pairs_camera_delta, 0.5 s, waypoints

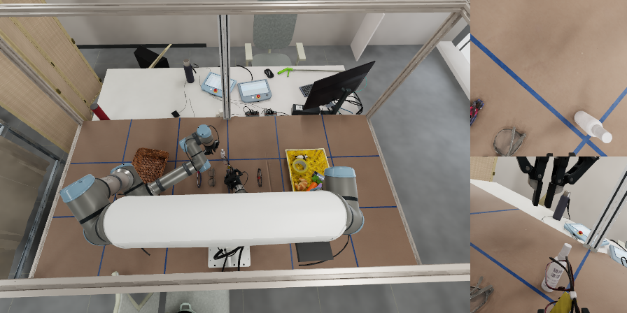R -36 95 1604, -30 -63 72, 82 -55 -14, 40. L -152 -32 1581, 9 37 93, 72 -66 20, 18. Camera 1585, 1 -45 -89

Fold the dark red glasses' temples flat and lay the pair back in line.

R: position x=+85 y=+78 z=+25 rotation rx=-9.0 ry=-9.5 rz=+27.1 grip=-40 | L: position x=-18 y=+16 z=+12 rotation rx=+17.5 ry=+20.2 rz=-5.3 grip=-1
